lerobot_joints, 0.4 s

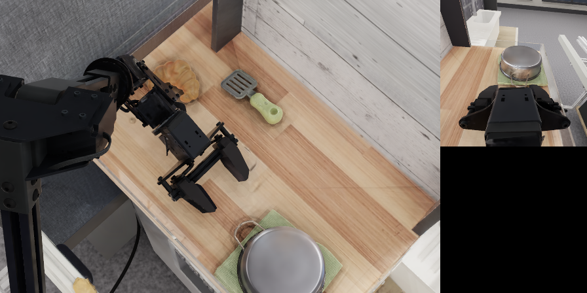R joints 35 33 25 -49 87 148, 255 37 42, 2 -91 -42, -100 -6 7, 44. Camera 97 -126 756, 25 26 -93, 72 -69 0
{"j1.pos": 35.3, "j2.pos": 33.1, "j3.pos": 24.9, "j4.pos": -48.5, "j5.pos": 87.0, "j6.pos": 148.1, "grip.pos": 85}

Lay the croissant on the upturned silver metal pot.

{"j1.pos": 35.5, "j2.pos": 26.3, "j3.pos": 19.3, "j4.pos": -40.1, "j5.pos": 80.0, "j6.pos": 134.6, "grip.pos": 84}
